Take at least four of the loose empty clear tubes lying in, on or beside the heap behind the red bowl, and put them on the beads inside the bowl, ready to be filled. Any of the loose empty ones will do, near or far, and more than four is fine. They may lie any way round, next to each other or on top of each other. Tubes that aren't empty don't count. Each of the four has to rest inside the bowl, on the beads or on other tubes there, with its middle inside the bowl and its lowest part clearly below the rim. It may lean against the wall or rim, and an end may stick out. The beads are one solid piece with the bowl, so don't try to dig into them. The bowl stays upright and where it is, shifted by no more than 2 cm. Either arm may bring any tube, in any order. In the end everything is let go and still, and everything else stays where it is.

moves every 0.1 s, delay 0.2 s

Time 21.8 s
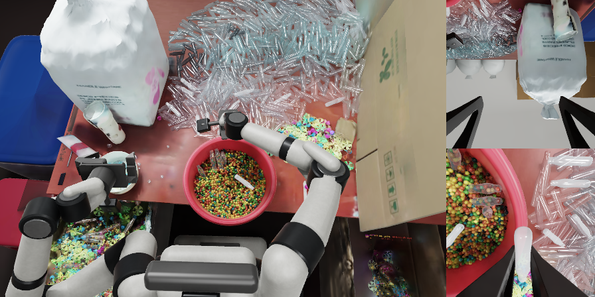C567 R497757370492599511491489599017e558678307 L425688325497560580400498498089e388705234

R505504475497503500490
R505508475497503500490
R506512470496505500490
R504515461495504501490
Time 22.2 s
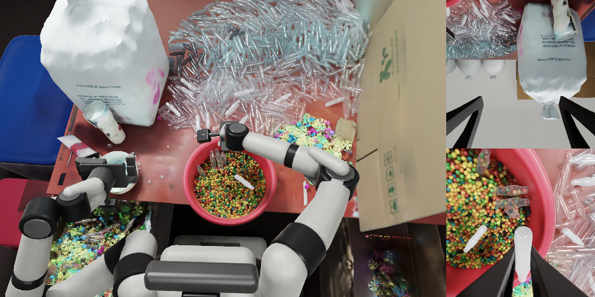C567 R498758361492599509494491599017e562678305 L425688325497560580400498498089e388705234

R504512473496503500490
R505514476497503500490
R504517473497504500490
R504522464495504500490
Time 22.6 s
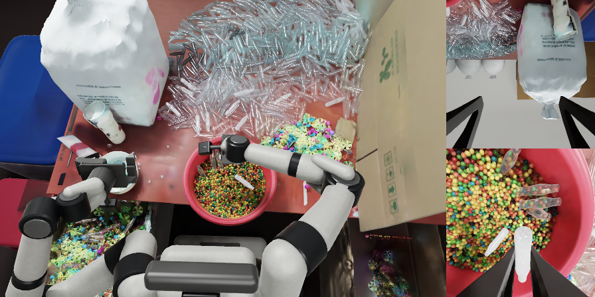C567 R499762350492600505498495600017e566682302 L425688325497560580400498498089e388705234

R504517474496502500490
R503519478498502500490
R503524478499502500490
R503529472496502500490
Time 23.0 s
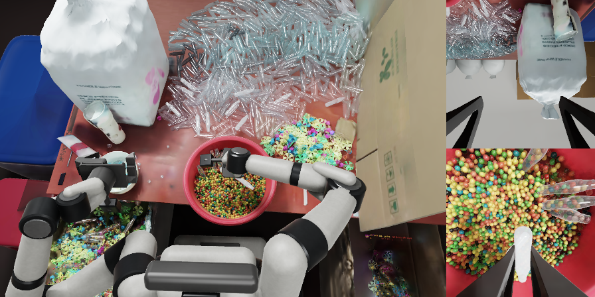C567 R499770339491600502502498600017e568688300 L425688325497560580400498498089e388705234

R503522478496502500490
R502518489
R501518492
R501520492
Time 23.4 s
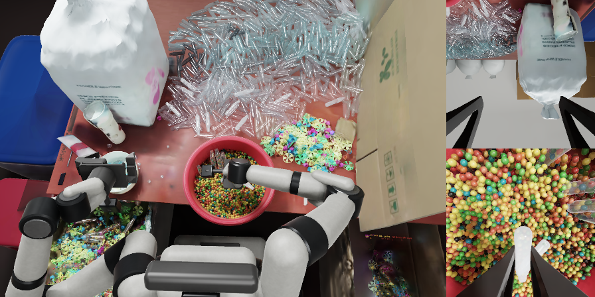C567 R500777332490600499504501600017e569693298 L425688325497560580400498498089e388705234

R500517494
R498512497
R497509497
R497508497
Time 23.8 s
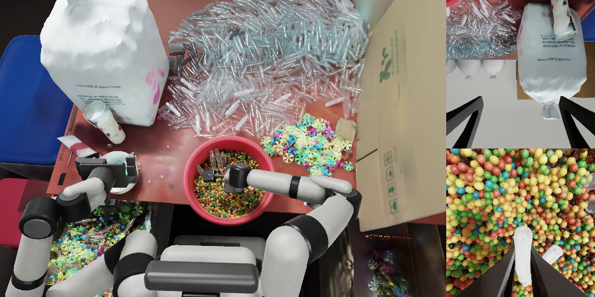C567 R501784330491600498505502600017e569696297 L425688325497560580400498498089e388705234

R497508498
R498508498
R498507498
R498507497
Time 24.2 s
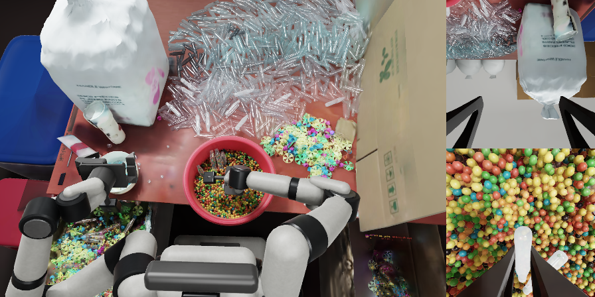C567 R501786330491600499505502600017e569698297 L425688325497560580400498498089e388705234

R497505498
R497503498500499500515
R497501500501499500515
R498501500501499500512
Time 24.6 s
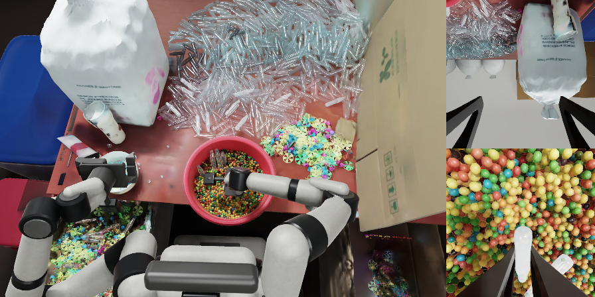C567 R501788329491600498505502600018e569699296 L425688325497560580400498498089e388705234

hold
hold
hold
hold
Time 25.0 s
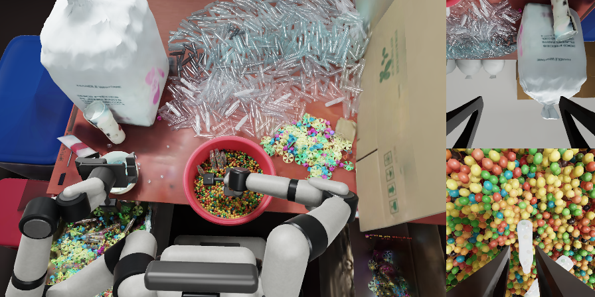C567 R501788329491600499505501600030e569699297 L425688325497560580400498498089e388705234

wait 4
R500487503
R501473507
R503459522501498500500
R509455535502498499500
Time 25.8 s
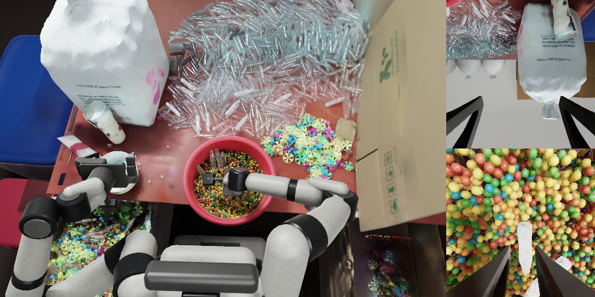C567 R499784329490600500502501600030e569696297 L425688325497560580400498498089e388705234

R509457548505495500506
R508463550505492501506
R509474546505492500509
R509479541505492500506
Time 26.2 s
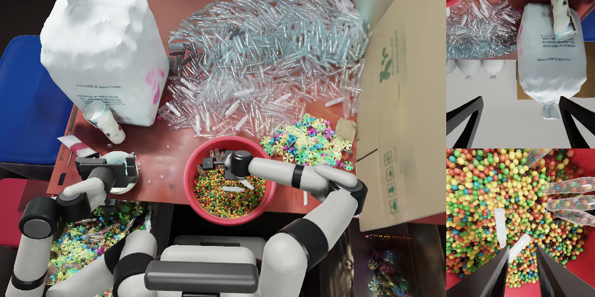C567 R501769344489599502494497600035e569684300 L425688325497560580400498498089e388705234

R505482537505492500500
R504488524503496500500
R502489525503496500505
R501490530503492501505
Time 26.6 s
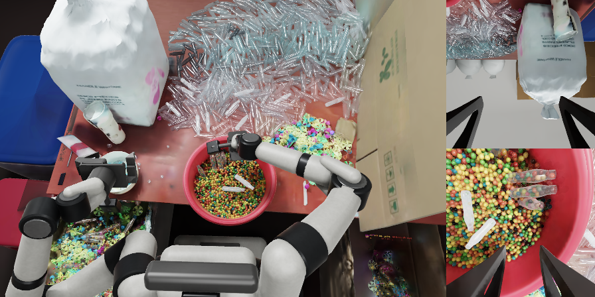C567 R505764359490599508485491598040e568678301 L425688325497560580400498498089e388705234

R504488539505492501500
R503489526503496500500
R501494523502495500500
R500496530503493501500
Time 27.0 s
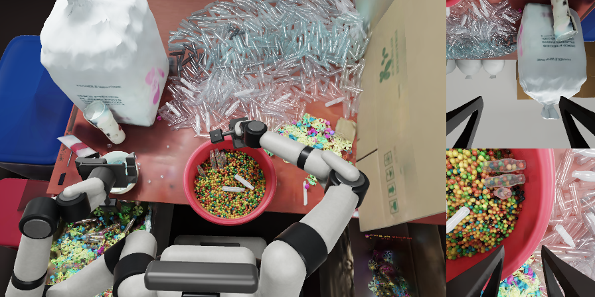C567 R507761370488599511476487596044e566678303 L425688325497560580400498498089e388705234

R504495540504494501500
R503498523502496500500
R499504520501496500500
R498508527501495501500
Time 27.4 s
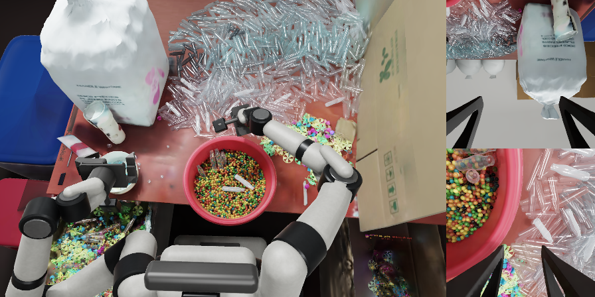C567 R508760382487598515468482593044e562680306 L425688325497560580400498498089e388705234

R502510532502496501500
R501506520501497501500
R497510510
R497513508
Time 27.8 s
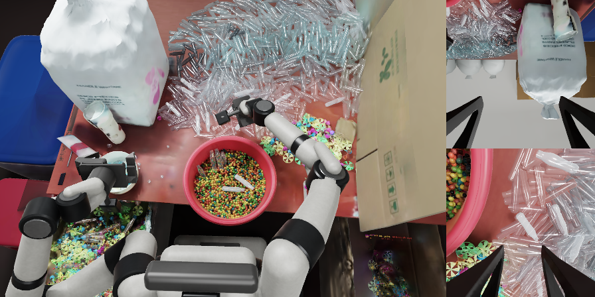C567 R509764393485598516462480590044e557684309 L425688325497560580400498498089e388705234

R499514507
R499512505
R498507506
R498504506
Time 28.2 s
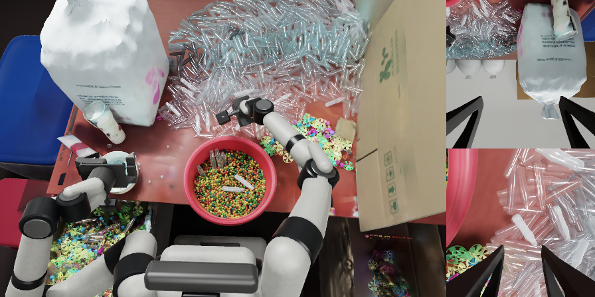C567 R509770395486598515461481590044e553688311 L425688325497560580400498498089e388705234

R499503505
R499503504
R499503504
R499503504
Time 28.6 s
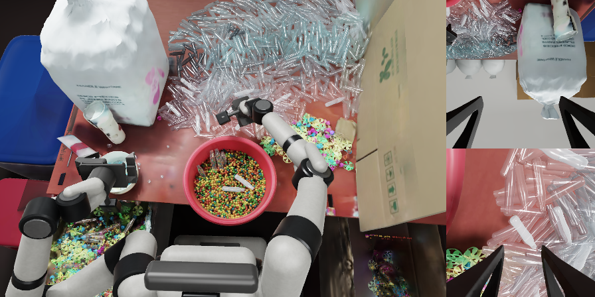C567 R509773396485598515461481590044e550690311 L425688325497560580400498498089e388705234

R499502504
R499500504
R499498503
R499497502
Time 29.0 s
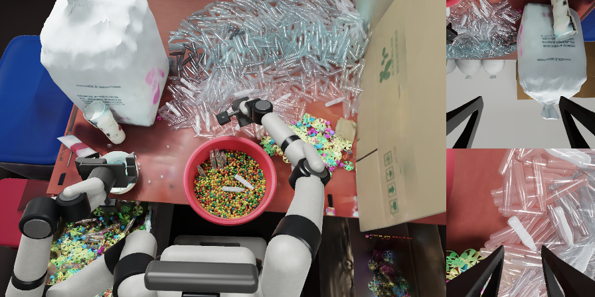C567 R509774397485598515461481590044e549691312 L425688325497560580400498498089e388705234

R499497502
R500498502
R500497502
R499498501
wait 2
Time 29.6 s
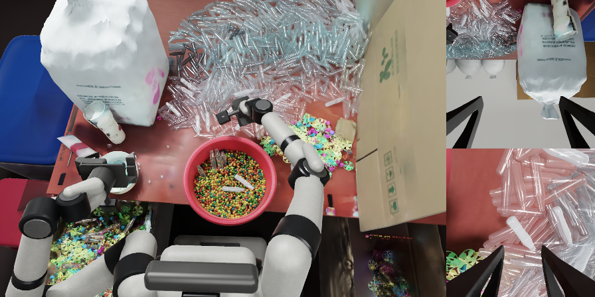C567 R509774397485598515461480590044e548691312 L425688325497560580400498498089e388705234

R503510503501501498495
R506520505501502497495
R504518501
R499515499500500498500
R498514503
R497509502
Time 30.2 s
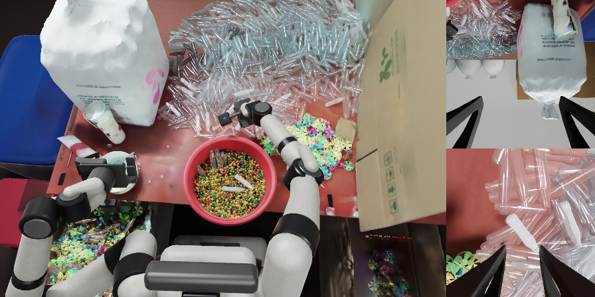C567 R511780399489598517463480591040e545694313 L425688325497560580400498498089e388705234

R498511498
R498511500
R498508500
R497508499
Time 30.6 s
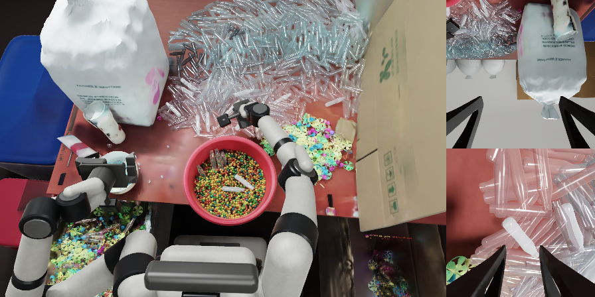C567 R511784400489598517462480590040e542696313 L425688325497560580400498498089e388705234

R497507500
R497507500
R497506499
R498505499
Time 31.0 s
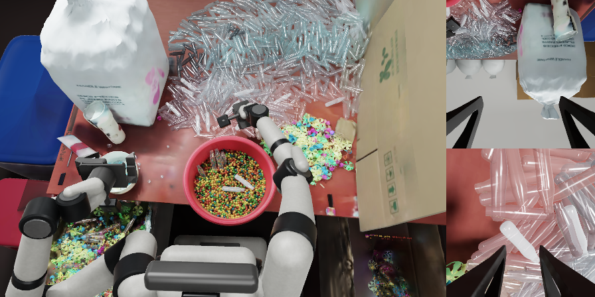C567 R510786400489598517462480590040e540697314 L425688325497560580400498498089e388705234

R499506500
R499507500
R498506499
R497503498
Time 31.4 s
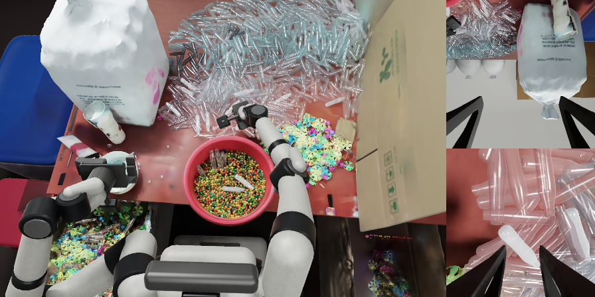C567 R510788401490598518463480590040e538698314 L425688325497560580400498498089e388705234

R498501499
R500501499500500499470
R500501499500501499470
R500500500500500499484
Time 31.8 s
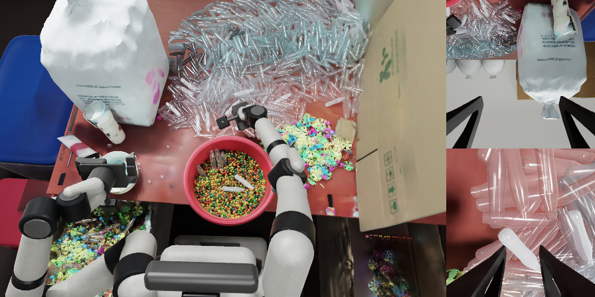C567 R510789400489598517462480590026e537698314 L425688325497560580400498498089e388705234

R503503498499501499491
R506504498499501499495
R504503499500501499495
R503503499500501500495
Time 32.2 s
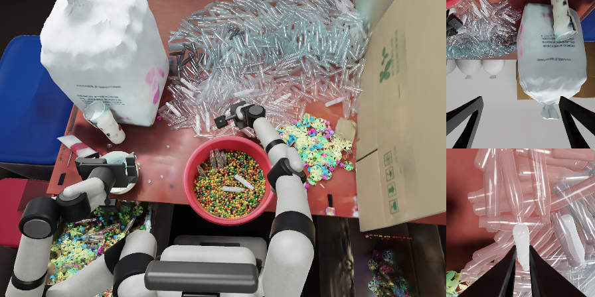C567 R508788401489598518462479590015e536698314 L425688325497560580400498498089e388705234

R503503498499501500504
R504503498
R503502499
R503502498
R503503498
R503502499
R503502499
R502502499
R503502498
R503502498
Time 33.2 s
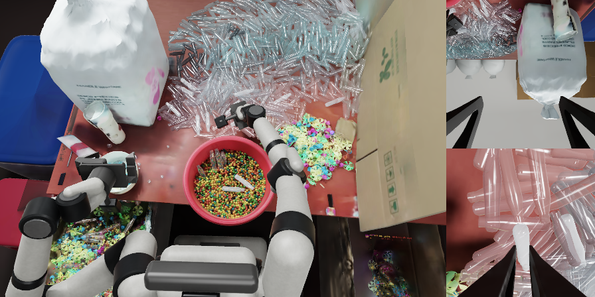C567 R508788401488598518463479590015e536698314 L425688325497560580400498498089e388705234

R503502499
R503502499
R502502499
R502495499
R502487499
R503473500
R502459504
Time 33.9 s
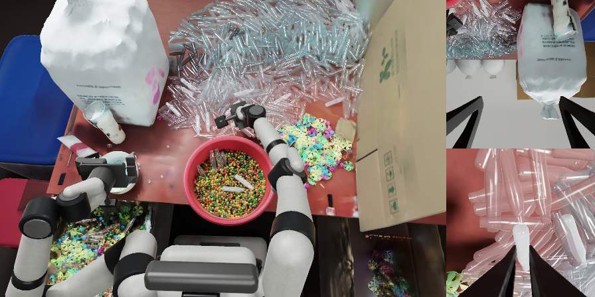C567 R508788399488598517462480590015e539696314 L425688325497560580400498498089e388705234

R500444501500505499500
R494436495498509499500
R489439483496511499500
R490446476495513499500
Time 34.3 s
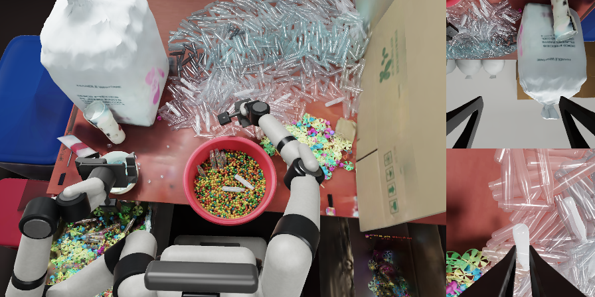C567 R512773396493599512471486595015e548689312 L425688325497560580400498498089e388705234

R493461470495513499500
R494471470495512499500
R492480477496508499500
R490484476496508499500
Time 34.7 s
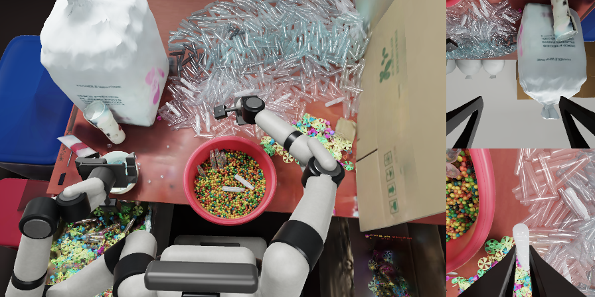C567 R512759383498600503493497600015e556679309 L425688325497560580400498498089e388705234

R490485469495510499500
R489488474496507500500
R491494475496508500500
R492498470495510499500
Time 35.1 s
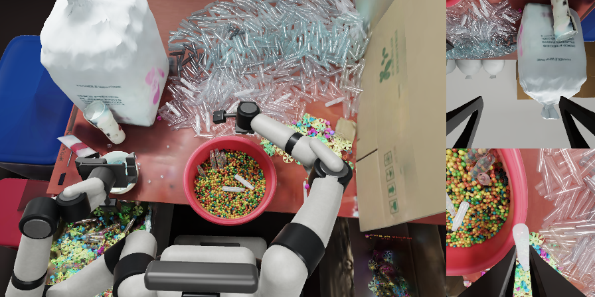C567 R511757373500600496506504600015e558677308 L425688325497560580400498498089e388705234

R491499473496507500500
R489505476497507500500
R492513473496509499500
R490515472495508500500
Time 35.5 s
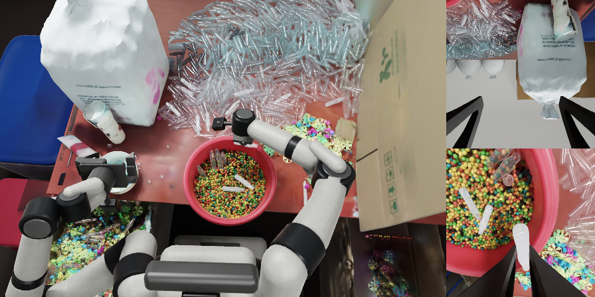C567 R512758362501599489522511597015e559678307 L425688325497560580400498498089e388705234

R489519477496506501500
R490523482497506501500
R489523484498505501500
R487513490499502501500
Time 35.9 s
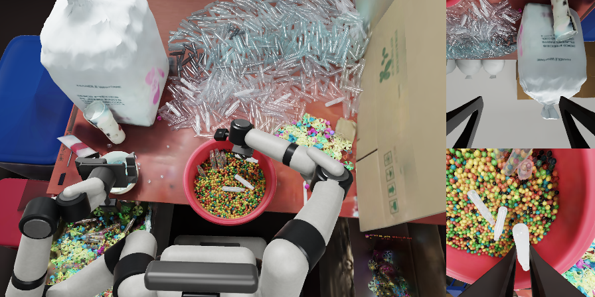C567 R513769352501598481535517592015e560685307 L425688325497560580400498498089e388705234

R486509497
R487507502502499502500
R489509501
R489508501502498502500
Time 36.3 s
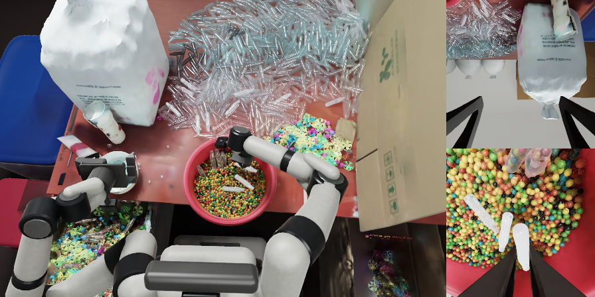C567 R512777348501598479539519590015e560692306 L425688325497560580400498498089e388705234

R488504504502498502500
R487501506502497502500e493497504
R487499507503497502500e494495504
R487497504503497502500
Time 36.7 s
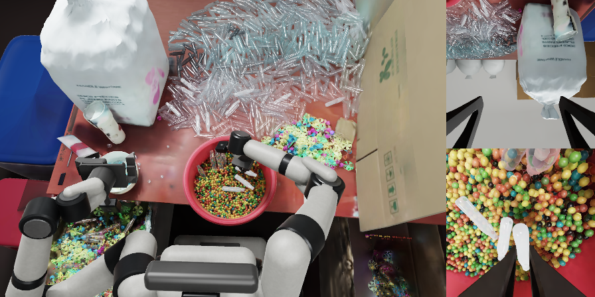C567 R513782347501598478540520589015e559695306 L425688325497560580400498498089e388705234

R486498503502497503500
R487499502502497503500
R487500502501497502500
R488497503502497502516
